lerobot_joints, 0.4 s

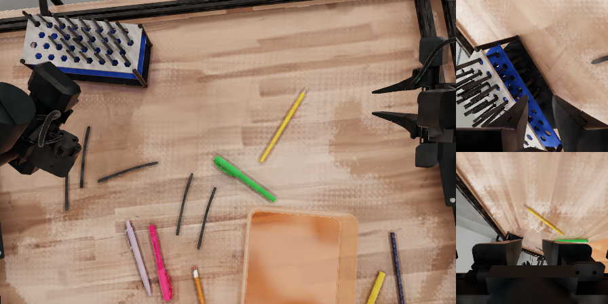R joints -52 34 17 -26 -27 -48, 124 -268 117, 24 75 -61, -94 3 -34, 30. L joints 35 66 36 -25 -15 82, 177 232 113, 49 -35 -80, -49 65 -58, 21. Camera 5 -8 699, 11 -1 -99, -11 -99 0
{"right_j1.pos": -51.8, "right_j2.pos": 34.0, "right_j3.pos": 16.8, "right_j4.pos": -25.5, "right_j5.pos": -27.1, "right_j6.pos": -47.9, "right_grip.pos": 37, "left_j1.pos": 35.0, "left_j2.pos": 65.8, "left_j3.pos": 35.5, "left_j4.pos": -25.3, "left_j5.pos": -14.6, "left_j6.pos": 82.4, "left_grip.pos": 26}

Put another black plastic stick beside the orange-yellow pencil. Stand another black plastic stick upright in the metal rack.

{"right_j1.pos": -51.8, "right_j2.pos": 34.0, "right_j3.pos": 16.8, "right_j4.pos": -25.5, "right_j5.pos": -27.1, "right_j6.pos": -47.9, "right_grip.pos": 37, "left_j1.pos": 28.6, "left_j2.pos": 59.6, "left_j3.pos": 23.3, "left_j4.pos": -17.1, "left_j5.pos": -6.9, "left_j6.pos": 41.2, "left_grip.pos": 28}
